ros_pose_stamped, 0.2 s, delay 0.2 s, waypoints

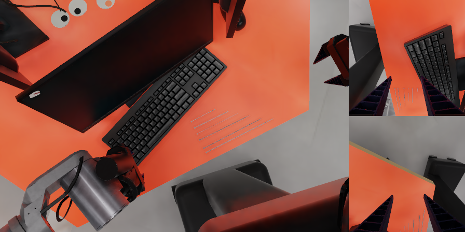R 277 -328 93, -2 8 -100, -99 -16 0, 60. L 183 253 134, 1 -9 -100, 99 16 0, 58. Camera 203 138 866, 10 -3 -99, -30 -95 0
right_pose: {position: {x: 0.2769, y: -0.3278, z: 0.0927}, orientation: {x: -0.760, y: 0.649, z: 0.033, w: 0.026}}
right_gripper: {position: 0.0604}
left_pose: {position: {x: 0.1828, y: 0.2531, z: 0.1336}, orientation: {x: 0.648, y: 0.760, z: -0.029, w: 0.033}}
left_gripper: {position: 0.0584}

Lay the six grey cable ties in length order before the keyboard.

finished: true
